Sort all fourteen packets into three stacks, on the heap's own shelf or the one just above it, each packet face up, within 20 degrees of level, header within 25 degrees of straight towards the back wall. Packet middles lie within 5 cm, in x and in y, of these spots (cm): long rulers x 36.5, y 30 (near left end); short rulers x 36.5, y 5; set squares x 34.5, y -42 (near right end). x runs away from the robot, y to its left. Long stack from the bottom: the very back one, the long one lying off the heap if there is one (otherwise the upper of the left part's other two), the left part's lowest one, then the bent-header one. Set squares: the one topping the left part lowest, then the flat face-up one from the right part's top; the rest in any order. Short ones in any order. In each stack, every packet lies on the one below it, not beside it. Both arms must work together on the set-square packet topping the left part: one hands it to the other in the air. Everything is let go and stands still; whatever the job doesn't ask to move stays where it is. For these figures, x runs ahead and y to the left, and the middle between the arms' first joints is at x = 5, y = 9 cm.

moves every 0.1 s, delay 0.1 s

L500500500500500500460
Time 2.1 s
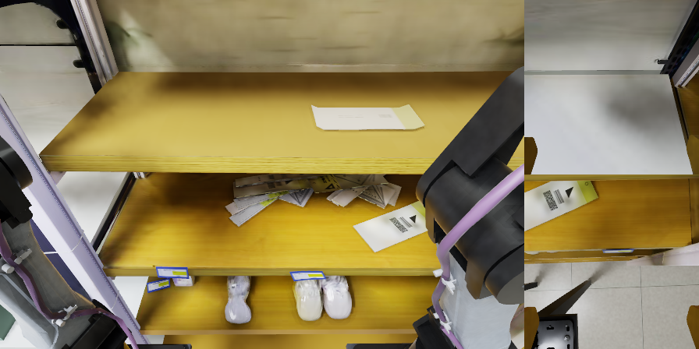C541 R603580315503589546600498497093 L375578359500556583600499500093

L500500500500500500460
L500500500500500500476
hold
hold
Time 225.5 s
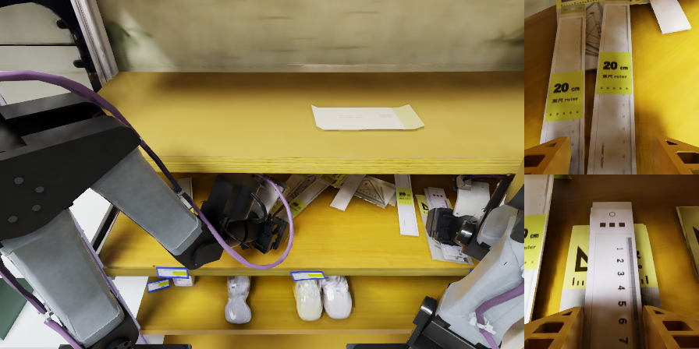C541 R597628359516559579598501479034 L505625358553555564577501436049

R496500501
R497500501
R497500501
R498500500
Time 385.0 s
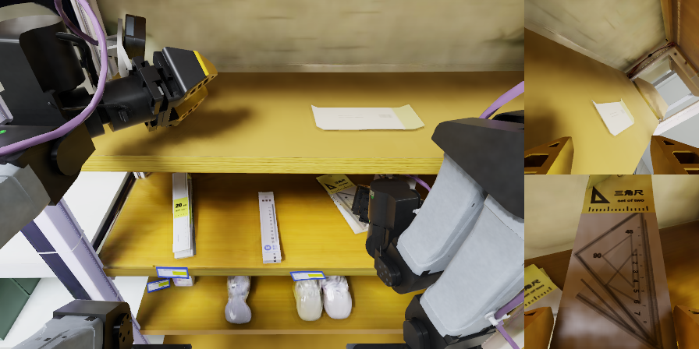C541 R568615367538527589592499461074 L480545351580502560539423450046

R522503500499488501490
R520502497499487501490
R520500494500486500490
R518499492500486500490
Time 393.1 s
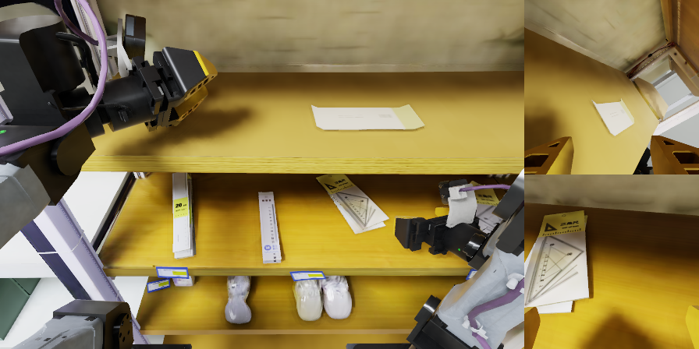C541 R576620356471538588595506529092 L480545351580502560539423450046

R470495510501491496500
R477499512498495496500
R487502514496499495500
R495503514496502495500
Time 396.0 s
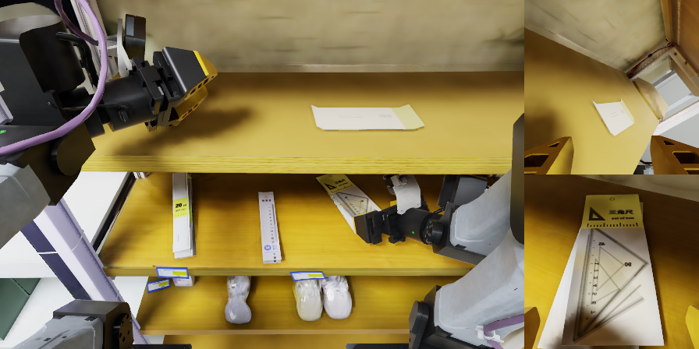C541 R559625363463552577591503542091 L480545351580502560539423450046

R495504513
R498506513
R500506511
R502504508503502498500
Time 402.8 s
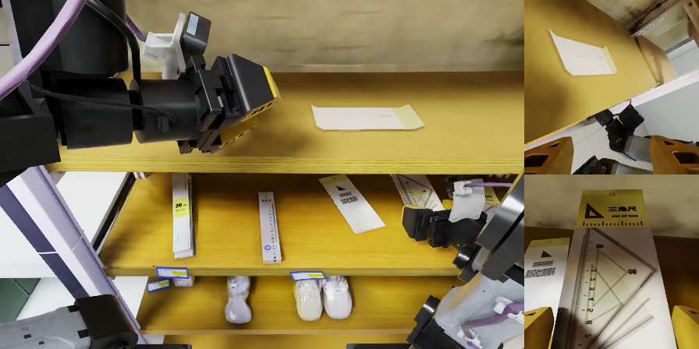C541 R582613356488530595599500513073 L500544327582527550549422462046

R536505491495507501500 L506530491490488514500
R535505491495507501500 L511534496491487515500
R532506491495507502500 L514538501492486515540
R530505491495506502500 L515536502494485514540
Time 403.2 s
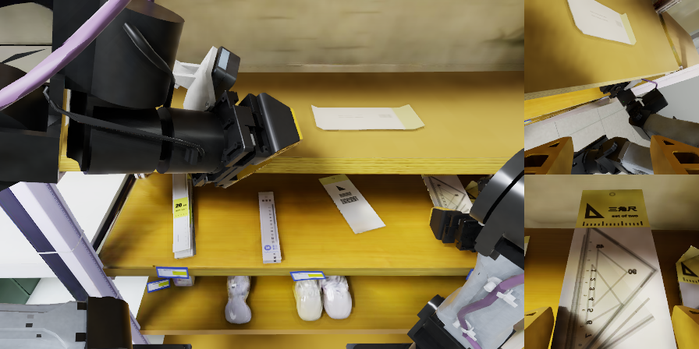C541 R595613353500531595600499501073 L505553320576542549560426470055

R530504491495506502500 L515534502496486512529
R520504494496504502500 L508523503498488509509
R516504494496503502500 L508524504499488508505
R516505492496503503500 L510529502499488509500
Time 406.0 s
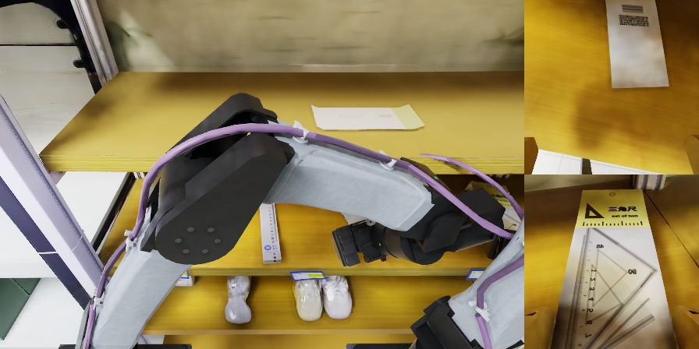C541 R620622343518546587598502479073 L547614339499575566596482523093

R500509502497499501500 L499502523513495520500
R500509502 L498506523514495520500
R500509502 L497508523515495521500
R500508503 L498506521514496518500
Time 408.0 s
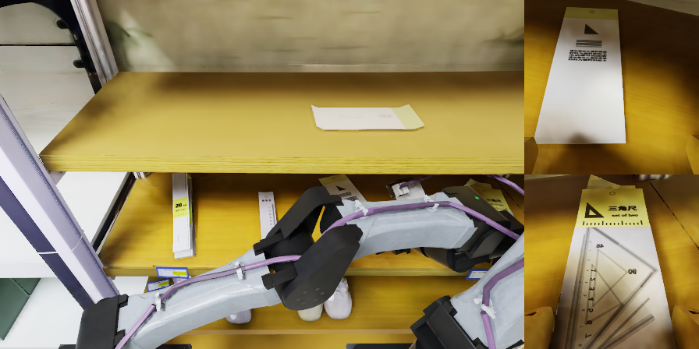C541 R621625343517548586598501480073 L562624356481555581596492528093

R499502499 L482507505503499512500
R499502499 L483507504502499511500
R499502499 L490499503502499506500
L494498501501499504500
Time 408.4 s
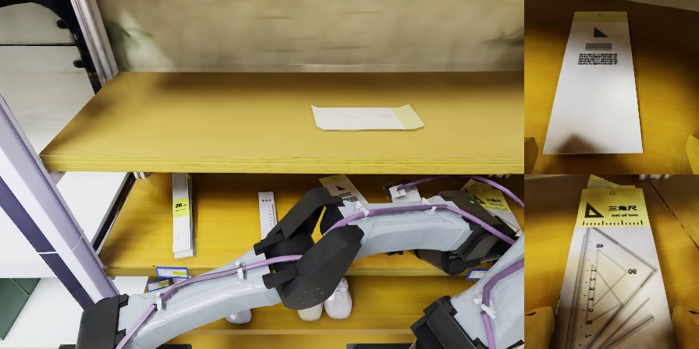C541 R621625343517548586598501480073 L559626357476552582596499529093

L496499500
hold
L498502499
L500502499
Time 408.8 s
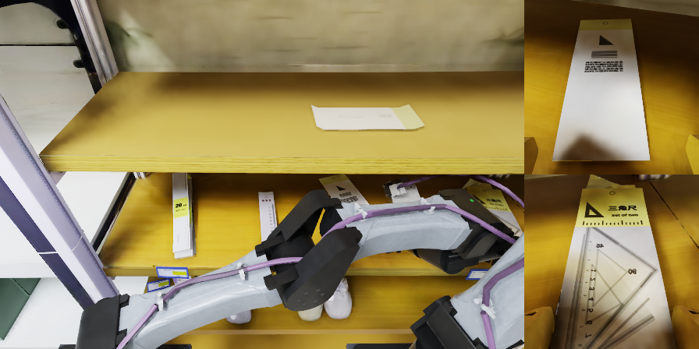C541 R621625343517548586598501480073 L558625357474551582596501529093

L501502499
L501502499
hold
hold
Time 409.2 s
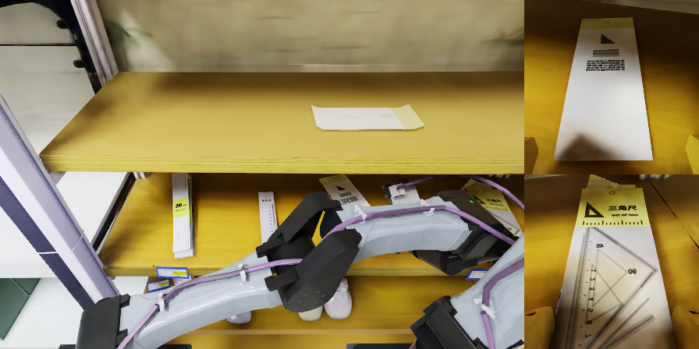C541 R621626343517548586598501480073 L557625357473551582595502530093

hold
R500500500500500500514 L498500505
R500500500500500500512 L494500511500501500500
R500498501501500499508 L492497516501501499500
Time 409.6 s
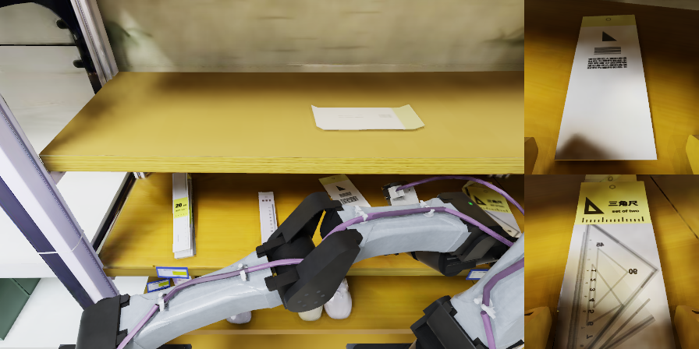C541 R620626343517550585598503479077 L557626357473551582595503530093

R501495502502499498500 L497484521502502493500
R500487503504499498500 L502485518501501492500
R500479503505499497500 L507485512500502492500
R500472503507499497500 L512485505500502492500
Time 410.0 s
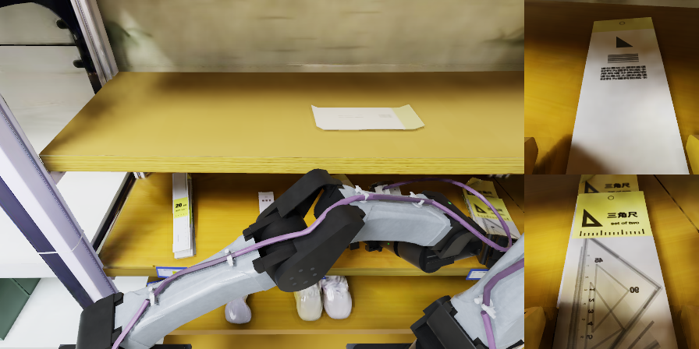C541 R620627342517551584598503478085 L551629362470548582595508530093

R500466503508499497500 L511485500500502493500
R499465502509498498500 L510484499500502494500
R498467502509498499500 L509484500500502494500
R499472502509498499500 L508485499500502494500
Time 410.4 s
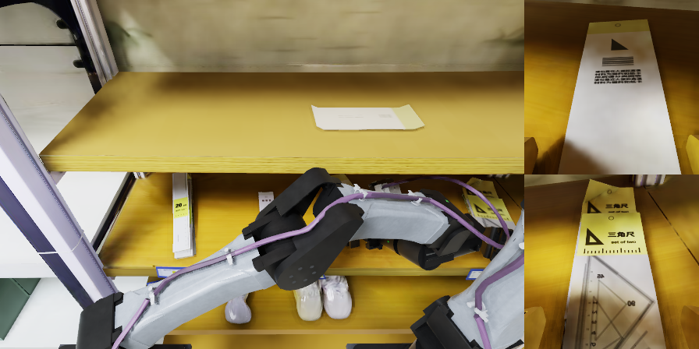C541 R620621343518548586598502479085 L552629363471548583595506530093

R501477502507498499500 L507490499499501495500
R501482502506498499500 L505498499499501496500
R501483502505498498500 L503505499
R503482502505499497500 L502510498
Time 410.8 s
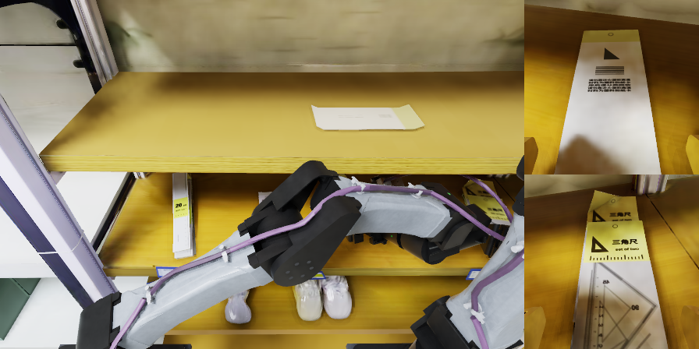C541 R619620343517546587598503479085 L554626363474549583596502529093

R503482502505499497500 L501510498
R503484501505499497500 L500511498
R502490501503499498500 L499513498
R501495501 L499514498
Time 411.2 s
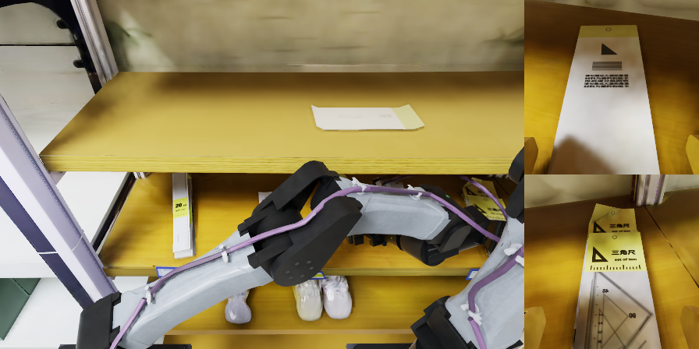C541 R620616343517543589598503480085 L554627363475549583596501528093

R501498501 L499512498
L499510498
L499509498
L499509498
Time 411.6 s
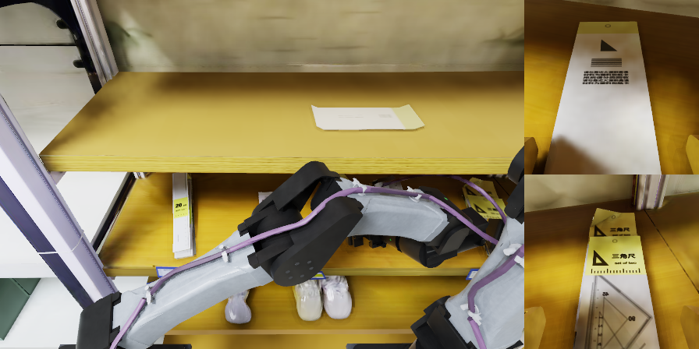C541 R620615343517542589598503480085 L554628363475550583596500528093

L499508498
L499507499
L499507499
L498507499
L498507499
L498506500
L498506500
L499506500
L499506499
L499506499
L499505500
L499503500
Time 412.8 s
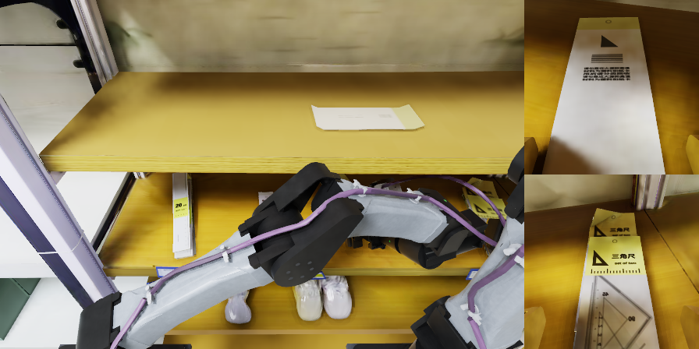C541 R620615343517542589598503480085 L554630363475550583596501528093

hold
hold
L500500500500499500474
L500500500500500500474
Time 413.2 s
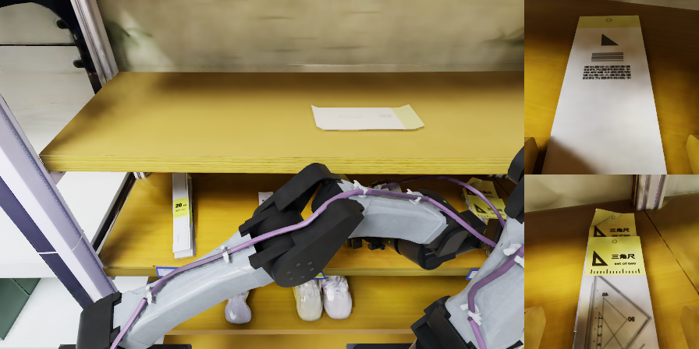C541 R620615343517542589598502480085 L554630363475550583596501528087

L499500500500500501486
L499500500500500501494
L499500499500500501494
L499500500500500501494
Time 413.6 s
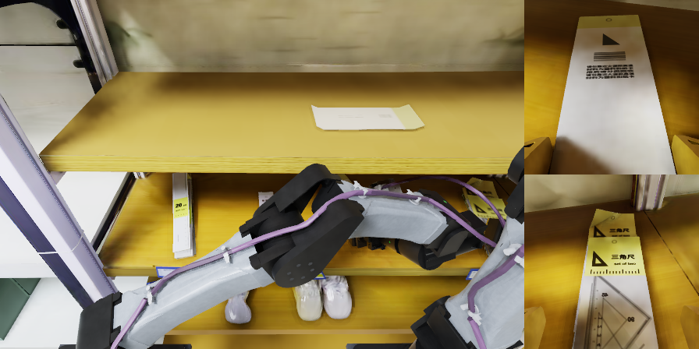C541 R620615343517541589598502480085 L554630363475550583596501528073

L499500500500500501504
hold
L499493500502500501500
L499487500504500502500
L499480500506500502500
L499474502508499502500
L500475503508499501500
L502477503507500500500
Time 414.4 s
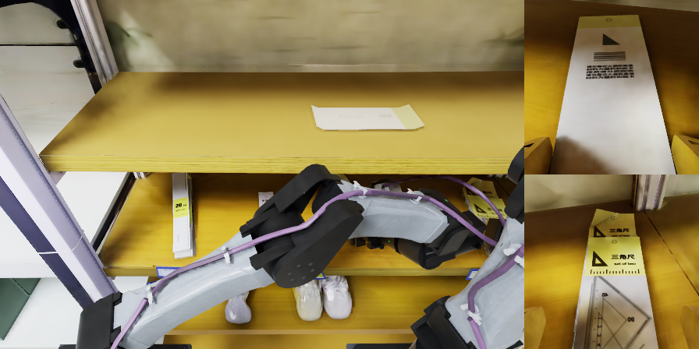C541 R620615343517541589598502480085 L553629363473549583596503529073

L501482502506500500500
L501484501506500499500
L502485501506500499500
L502485502506500499500
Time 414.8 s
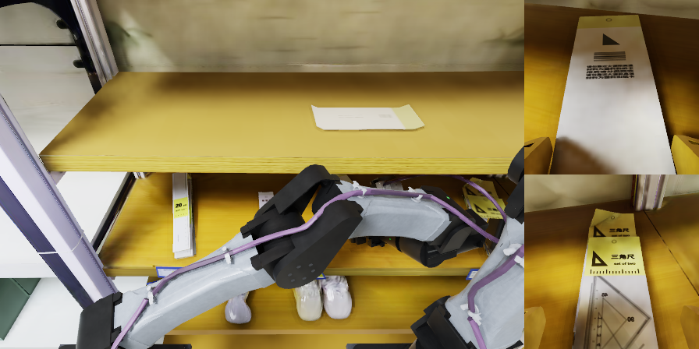C541 R620615343517542589598502480085 L553627363472548583595504529073

L503486501505501499500
L503488501504501498500
L503490500503501498500
L503492500
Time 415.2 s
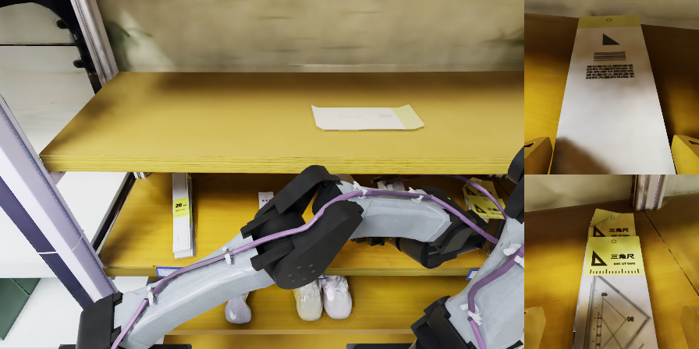C541 R620615343517542589598502480085 L553626364472544585595504529073

L503493500
L502494501
L502494501
L502493501
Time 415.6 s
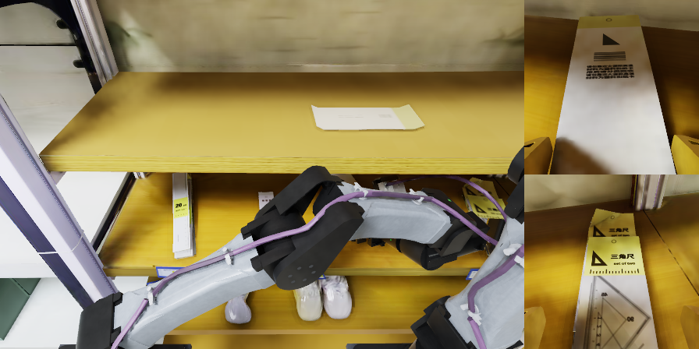C541 R620615343517542589598502480085 L553626363472543586596504529073

L503491501
L502492501
L501496500
hold
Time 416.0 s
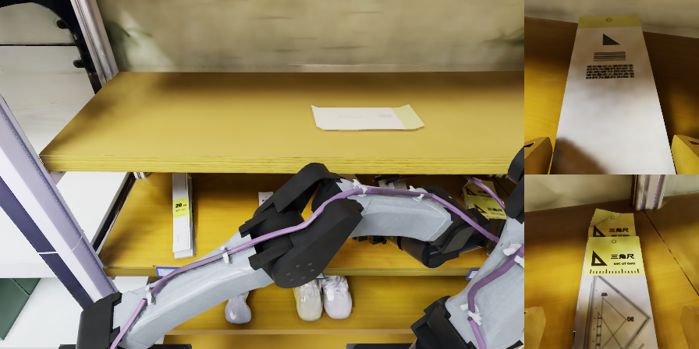C541 R620615343517542589598502480085 L553624364473543586596501529073

hold
L500502500
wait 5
L501499497499500499500
L501496494500500498500
L502491490500501496500
L503487485501502494500
L502482481501502489500
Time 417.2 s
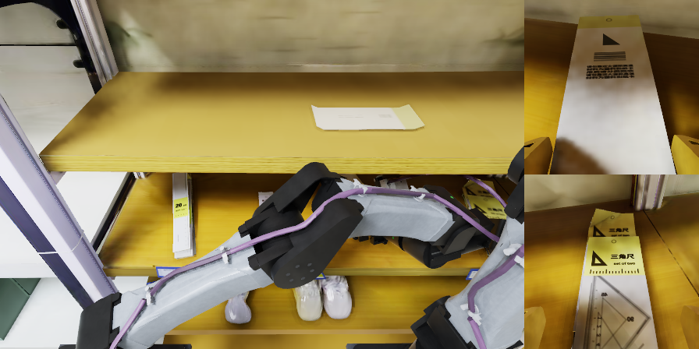C541 R620615343517542589598502480085 L553623362474543587596501528073

L503479479502502485500
L502481482501501480500
L501486486500501478500
L499493490499500475500
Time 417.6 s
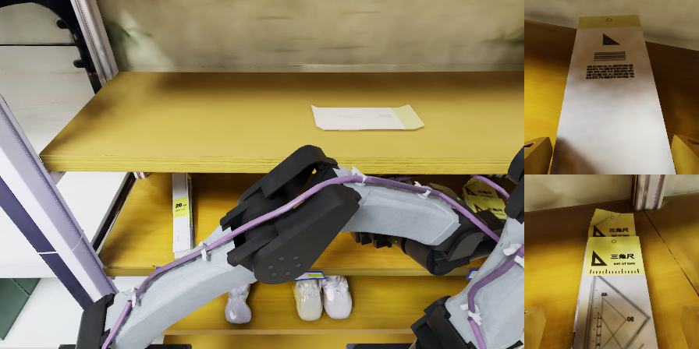C541 R620615343517542589598502480085 L553616356481543588597492525073

L499498493498500473500
L501499494497500470500
L502498494496501468500
R486496505501500502508 L504495493496502469500
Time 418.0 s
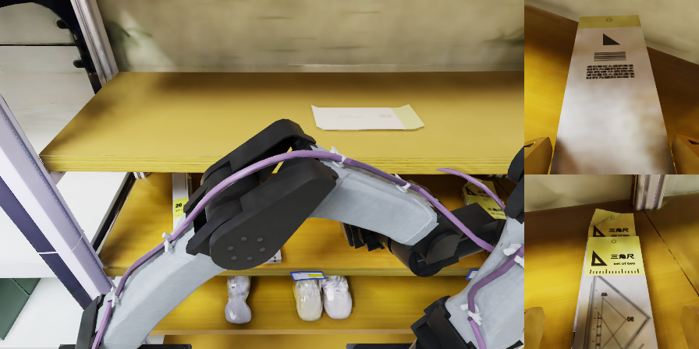C541 R620615343517542589598502480085 L549614354490546588593473524073

R472492510502501505508 L505493493496503470500
R462490513502501506500 L506493494497503472500
R455498511502502510500 L505494494497504474500
R456506507501504513500 L504494494496504475500
